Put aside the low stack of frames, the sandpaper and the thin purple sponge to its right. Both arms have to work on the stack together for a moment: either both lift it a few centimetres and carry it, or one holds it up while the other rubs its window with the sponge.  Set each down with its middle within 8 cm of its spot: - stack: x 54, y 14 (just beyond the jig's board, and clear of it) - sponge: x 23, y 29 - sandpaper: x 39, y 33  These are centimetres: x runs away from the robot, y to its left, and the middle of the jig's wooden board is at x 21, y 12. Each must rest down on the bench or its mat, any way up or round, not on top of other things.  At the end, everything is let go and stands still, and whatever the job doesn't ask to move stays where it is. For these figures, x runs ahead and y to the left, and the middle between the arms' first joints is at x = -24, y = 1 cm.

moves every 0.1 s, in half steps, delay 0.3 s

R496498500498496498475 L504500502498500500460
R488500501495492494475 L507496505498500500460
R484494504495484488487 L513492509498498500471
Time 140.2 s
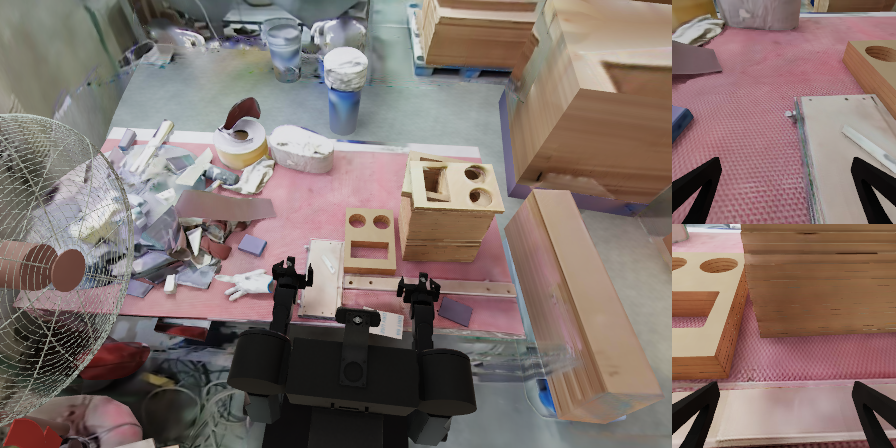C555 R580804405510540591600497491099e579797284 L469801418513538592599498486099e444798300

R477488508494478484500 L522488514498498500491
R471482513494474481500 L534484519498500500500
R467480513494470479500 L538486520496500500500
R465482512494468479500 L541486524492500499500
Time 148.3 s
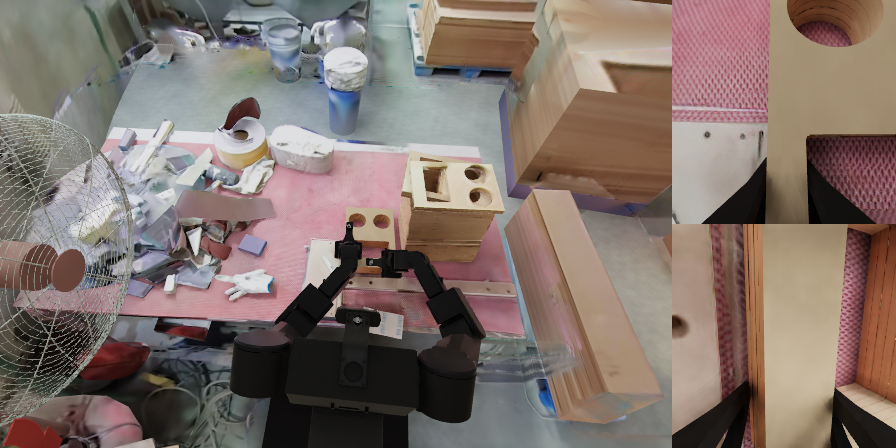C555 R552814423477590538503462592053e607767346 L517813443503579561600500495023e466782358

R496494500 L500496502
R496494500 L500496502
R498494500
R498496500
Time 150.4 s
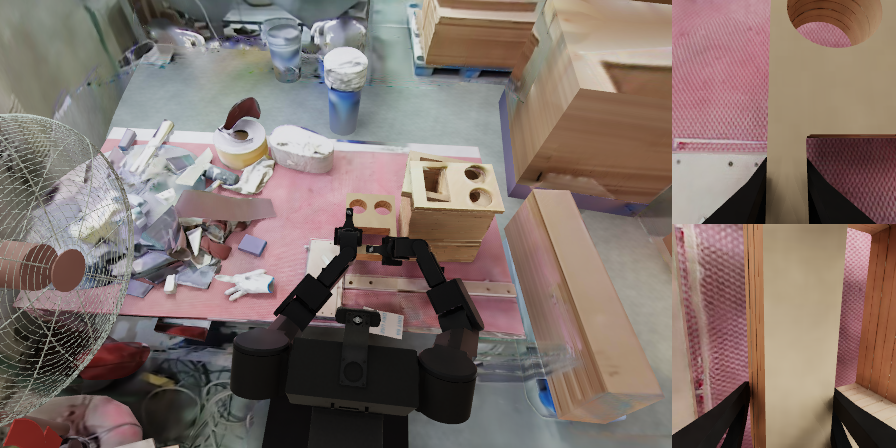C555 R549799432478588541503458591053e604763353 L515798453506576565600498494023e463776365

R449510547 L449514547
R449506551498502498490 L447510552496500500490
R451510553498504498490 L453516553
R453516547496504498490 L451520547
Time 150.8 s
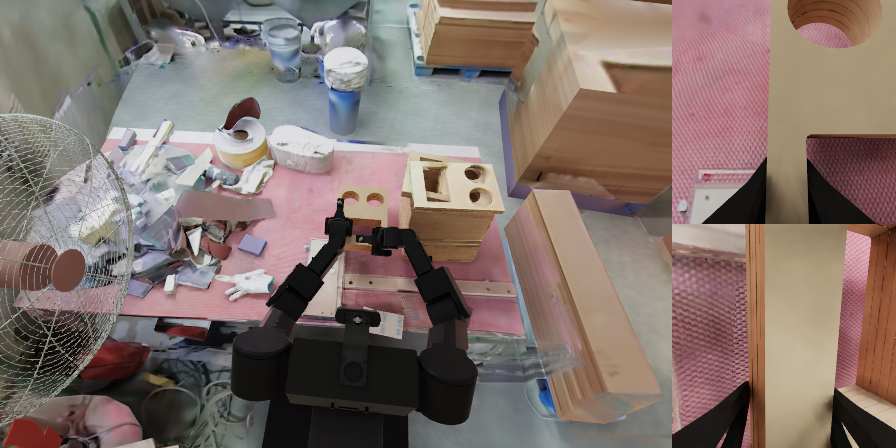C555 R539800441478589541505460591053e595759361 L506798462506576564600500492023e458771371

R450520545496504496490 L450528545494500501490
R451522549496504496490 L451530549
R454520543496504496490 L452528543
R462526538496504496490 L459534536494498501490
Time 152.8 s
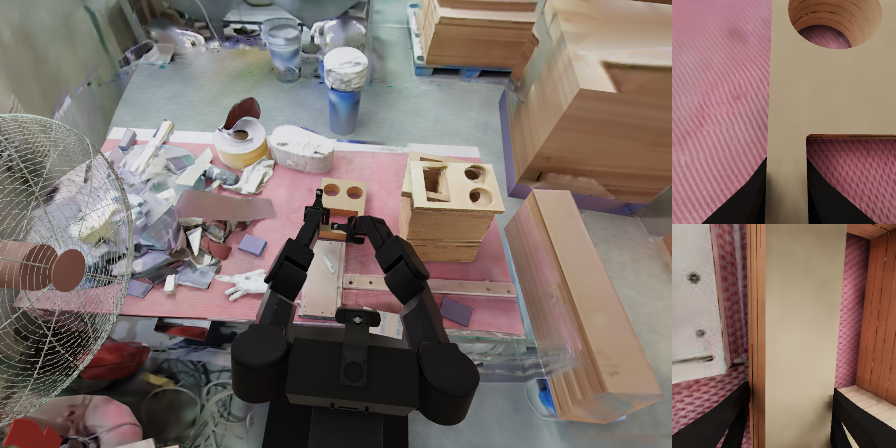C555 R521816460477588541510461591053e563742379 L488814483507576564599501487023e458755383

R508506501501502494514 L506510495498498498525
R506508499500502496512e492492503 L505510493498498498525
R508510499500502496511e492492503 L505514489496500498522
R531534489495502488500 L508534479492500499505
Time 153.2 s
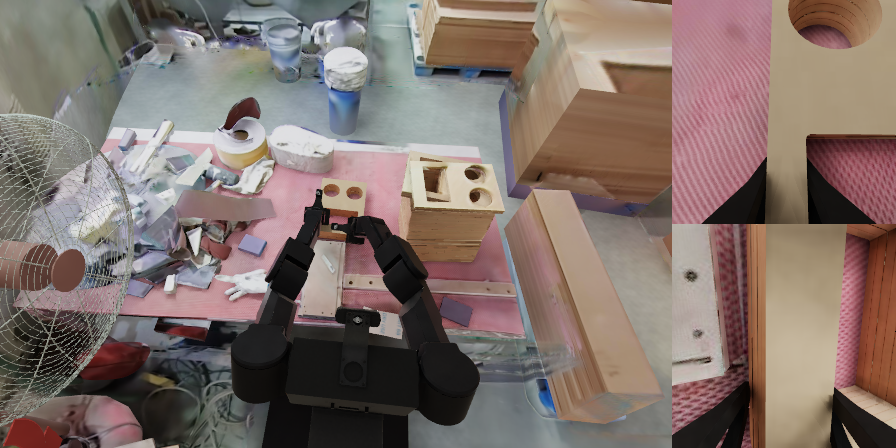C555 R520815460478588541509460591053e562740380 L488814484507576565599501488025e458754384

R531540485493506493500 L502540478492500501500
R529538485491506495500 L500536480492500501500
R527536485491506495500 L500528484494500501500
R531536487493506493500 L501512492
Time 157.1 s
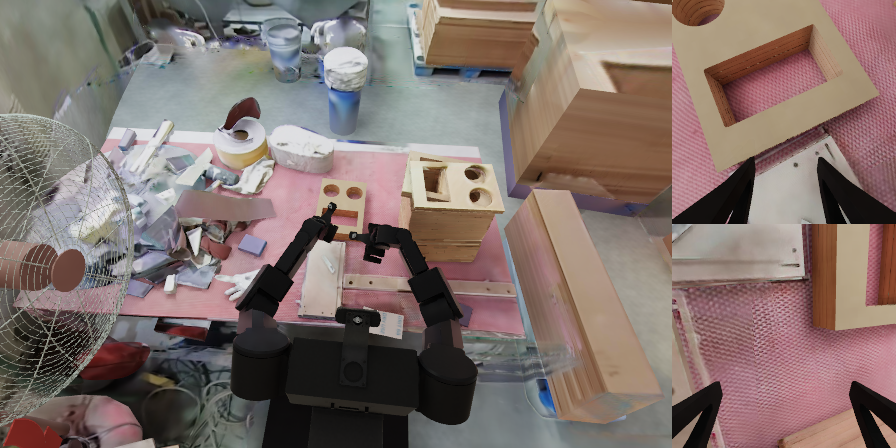C555 R539798431481593533518470594095e596763358 L500797450534579550582502443047e434771366

R551490449497504494500 L502494441501524506500e473508477
R543496445496502498500 L506496441500522504500
R540498444496502502500e564478461 L502492443502522504500
R547494451496504500500e571464465 L504496439501524506500
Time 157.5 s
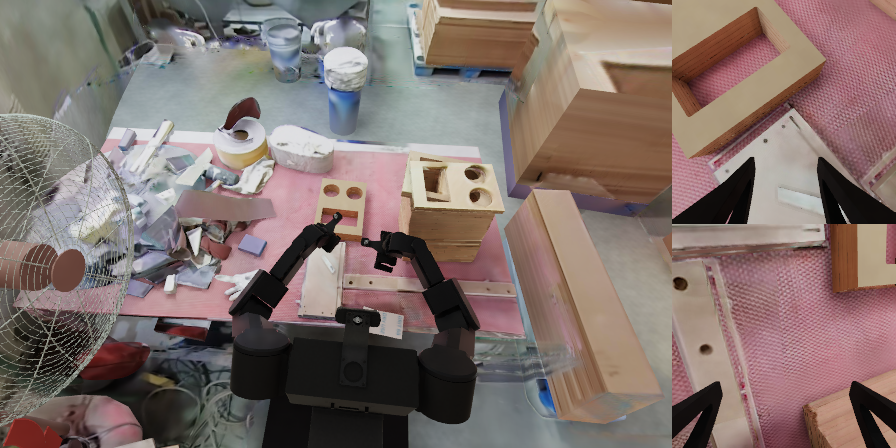C555 R549795421482594530523474594095e607764349 L505796437541581542569502428047e430772362

R561496452495502492500 L509502435499526506500
R550492457498504498500 L513502434500526504500
R546498455496504502500e558462462 L511502435501524506500
R556502456494504501500e565448463 L513506432499522506500
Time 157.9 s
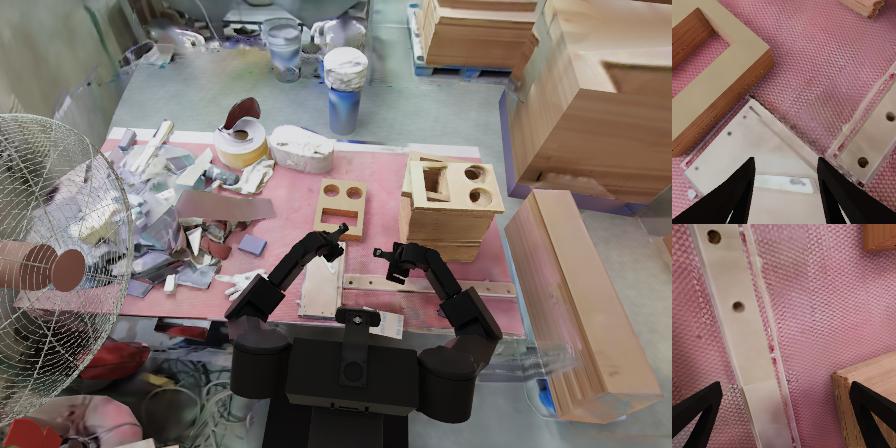C555 R560795410483595526526479594095e619760341 L509794425547581533555502416047e428773360

R566500461495502494500 L519506434500522504500
R551492471498504500500 L521506431500524504500e482488502
R530494481e530464483 L509506453498516504500e481482508
R538502478496504500500e534458478 L504508457501516508500
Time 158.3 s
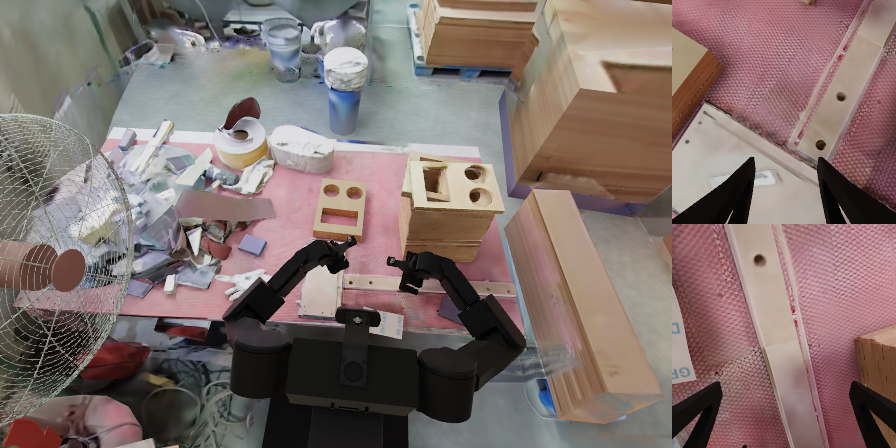C555 R570796400482596522529483594095e630753333 L515794413551582525540503408047e427774359

R551502473494502499500 L512500457503516506500
R562498476496506498500 L524500439502522504500
R543500484 L518500456500516502500e495488511
R538506480496502500500 L524502455500514500500e499488514
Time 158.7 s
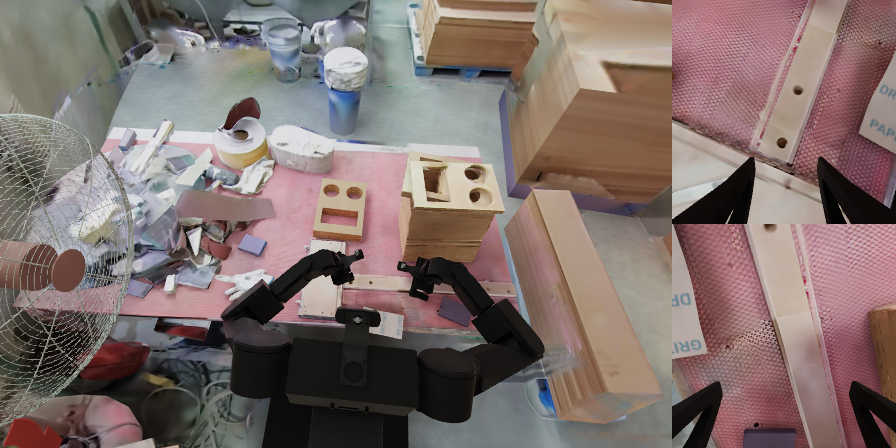C555 R578796395481596520532487594095e636747327 L520796401551584517528502404047e426773359

R546504479496504502500e523468473 L525508449502518504500
R570506477494508501500e527460465 L530504441502520504500
R556508482496506496500 L522502460502514502500
R549512487494508499500 L531500453502516500500
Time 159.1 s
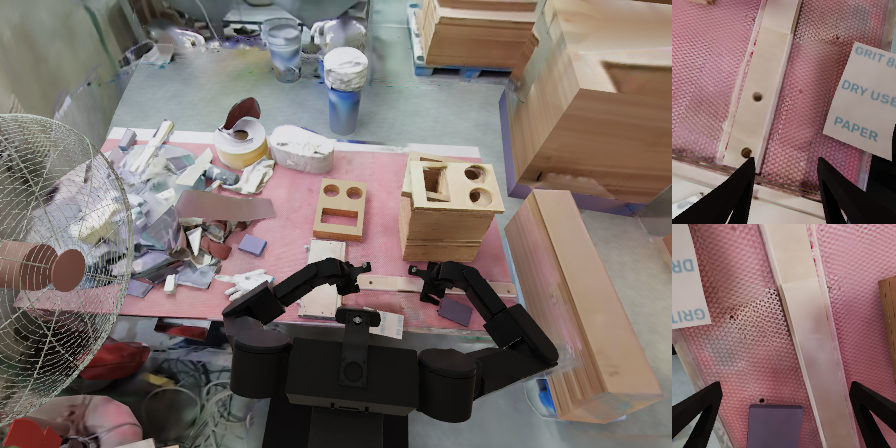C555 R586797391480596518533489594095e641742321 L525798391552585509516501401047e428773360

R554514480494506501500 L531506447500518502500e516492516
R576514476492510499500 L539508434500522502500e524492520
R563510486494510497500 L526502457502516504500
R553510491496508498500 L530496461502514500500
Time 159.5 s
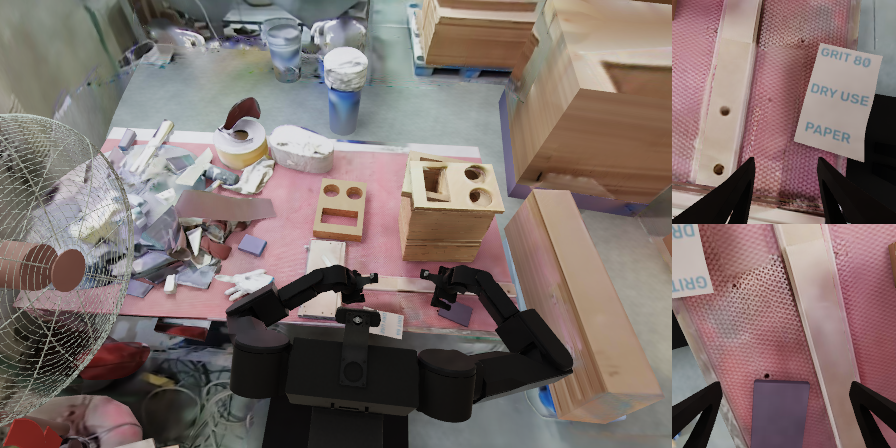C555 R595798386480597515534493594095e644736316 L531799381552585503505500400047e431773361

R555512484496506502500 L533502450502516500500
R574516478494510499500 L540506438500520502500e534496519
R565512487495510494500 L530504455502514500500e524488522
R548516495498508496500 L521510472504512502500
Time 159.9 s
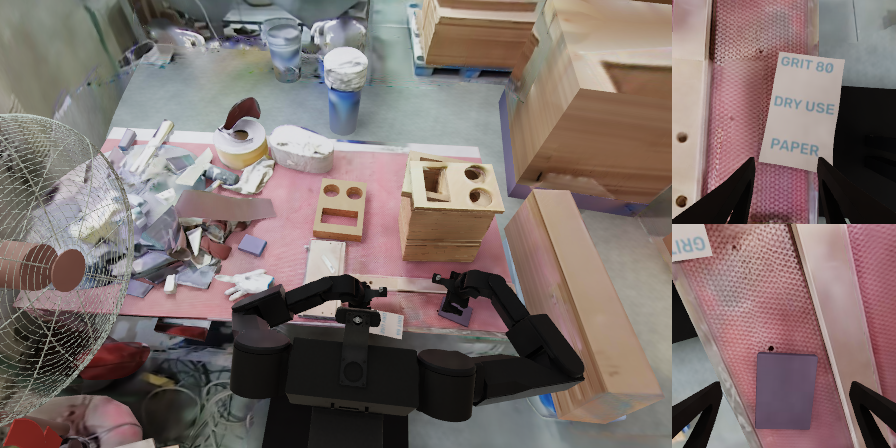C555 R604800381479597512537497593095e647732311 L537800371551586496493500400047e435773363

R538522496 L518514480502508502500
R542524494498506498500 L522518478502508502500
R538518496498506498500 L518520484502506502500
R534514499498506496500 L511522489
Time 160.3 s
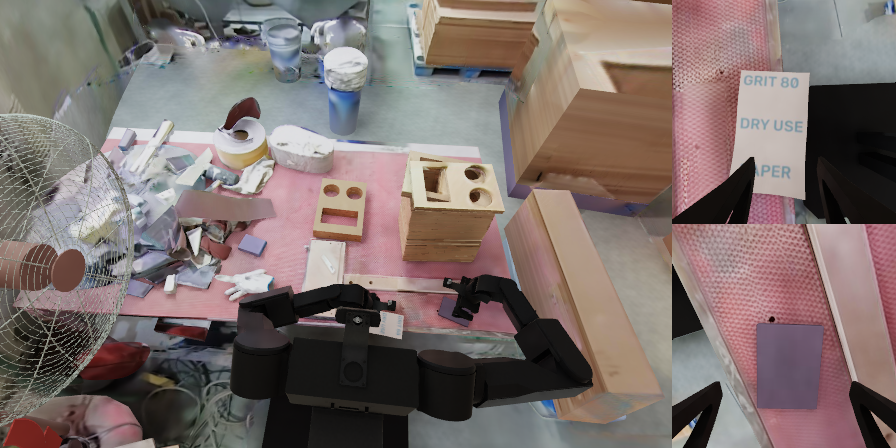C555 R613803378480597510539499592095e648730308 L542802362550586491484499401047e440773365

R526510501 L506518495502502502500e507490511
R522512502 L504518496e503488514
R518514502 L498522504
R518516502 L499518512
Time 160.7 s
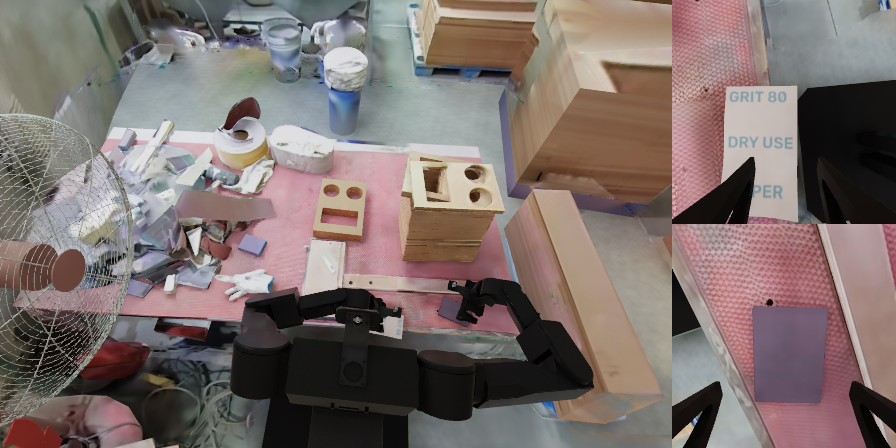C555 R617805377480598509541500591095e648730307 L546804358551585489480500402047e444774366

R517514504 L501520508
R515516505 L503520506
R513512505 L503516506
R507508505 L499510506
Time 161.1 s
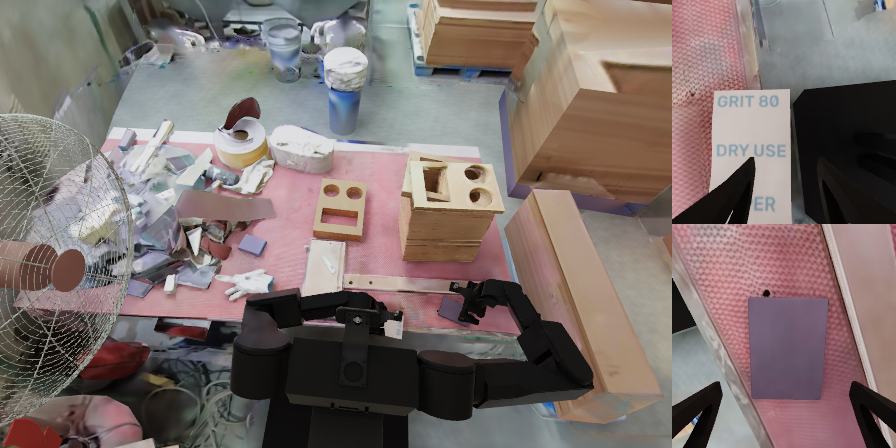C555 R619807377481598509541500591095e648730307 L547807358550586489479499402047e444773367

R503506506 L498506504
R503506506 L498506504
R503506506 L498506504
R503506506 L498506504
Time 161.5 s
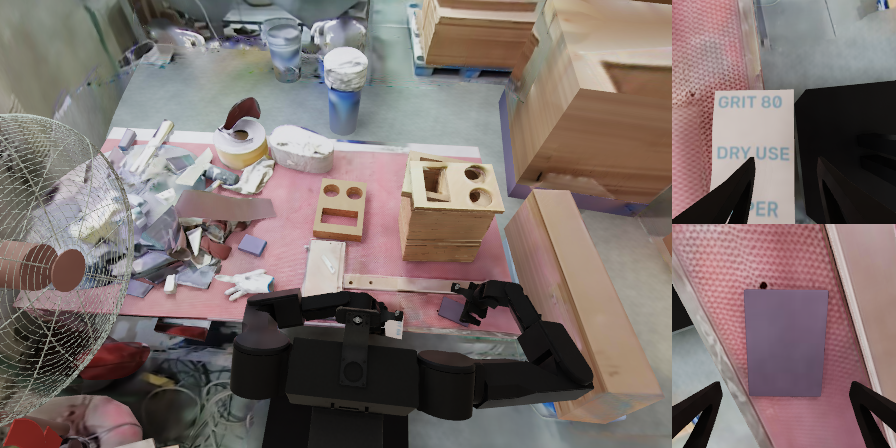C555 R620808376481598509541500591095e648731307 L547808358550586489480500402047e445773367

R503504506 L498504502
R502502502 L498504502
hold
hold
hold
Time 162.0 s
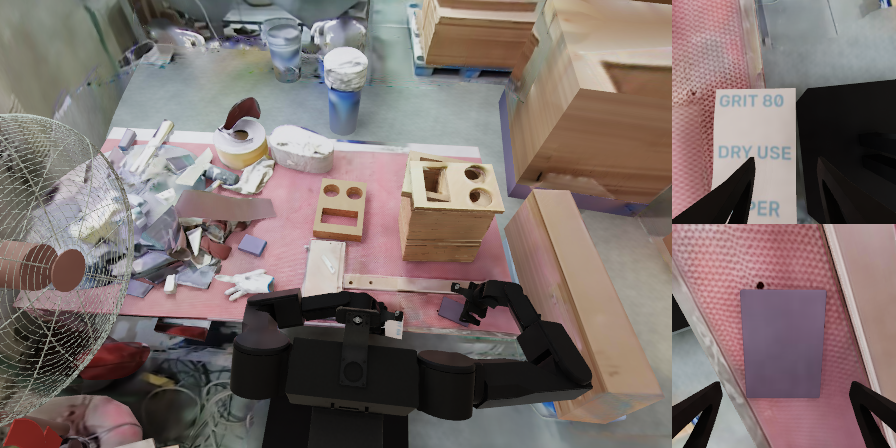C555 R620808377481598509542499591095e648731308 L547808359549586490480500402047e445773367

hold
L501500510
L502500522
R500502498 L506500544
R502500496 L512494561
R501506494 L513496571
R502508496 L511500571500496500500
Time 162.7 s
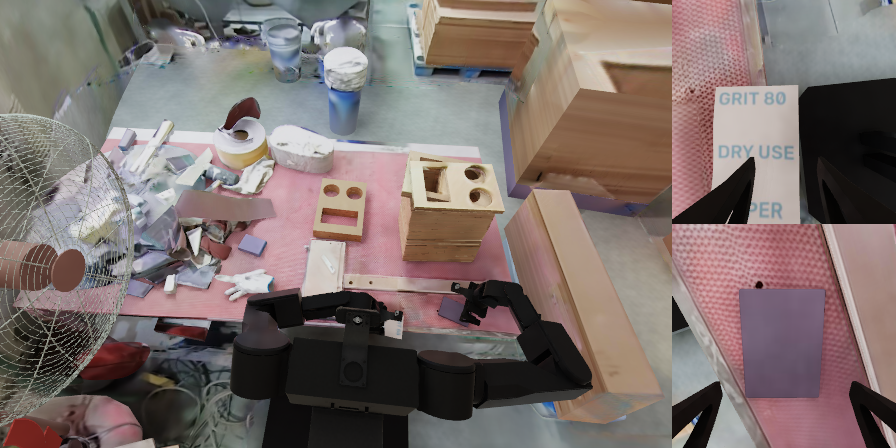C555 R620808377481598509542499591095e648731307 L547810361549587489479500402047e445772368

R504514496 L508508556
R502520498 L507512546
R500532498 L507518525
R498538500 L504524518
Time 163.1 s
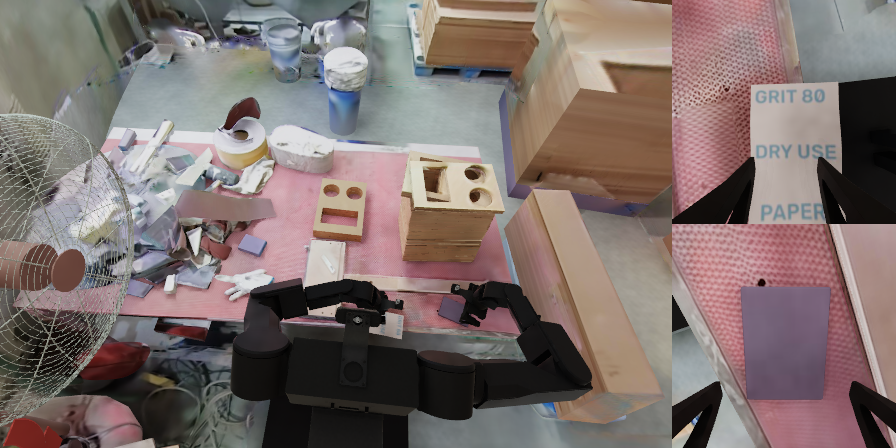C555 R621810376482598509542499591095e647732307 L549812372548587490479500402047e447769372

R498538498 L501526510
R500534500 L500530504
R500530498 L500526500
R500526498 L502524496
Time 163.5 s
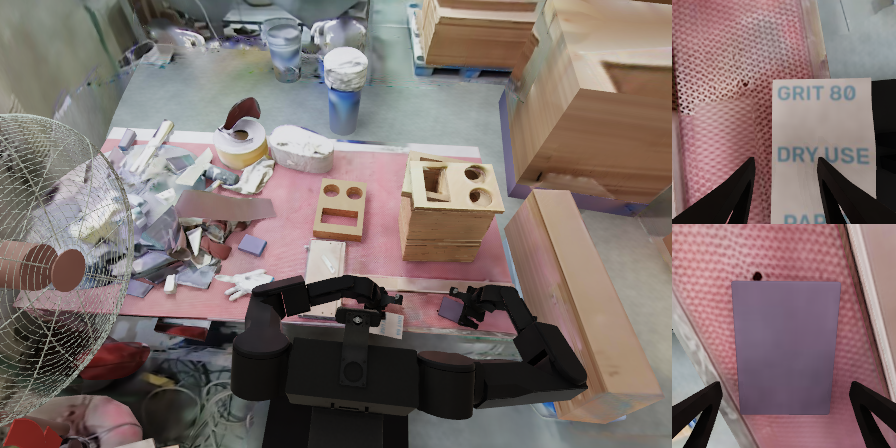C555 R620817376482598510542499591095e646735308 L550816376549587491480501402047e449768372

R500520498 L502518496
R500518498 L502514496
R502518498 L500514496
R502518498 L500516496
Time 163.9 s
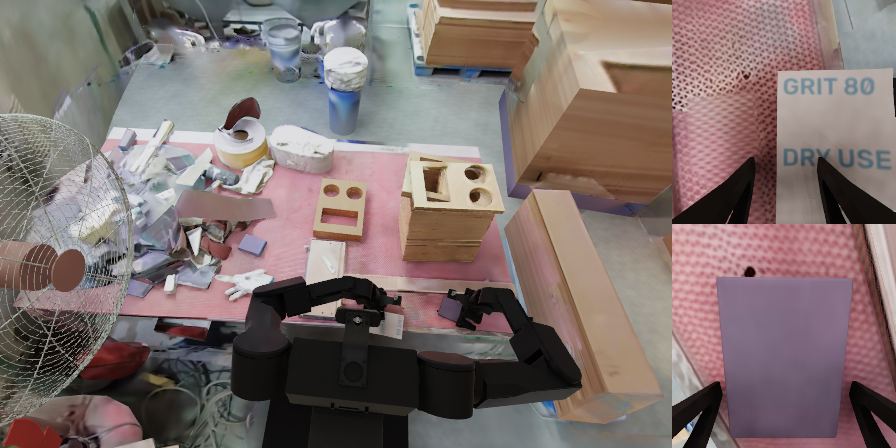C555 R620820377481598510541499591096e646737309 L550820377550586491480501402047e449769372

R502518498 L500516496
R502518498 L499514494
R502518498498504498468 L497514494498498502460
R502518498498504498468 L497514494498498502460
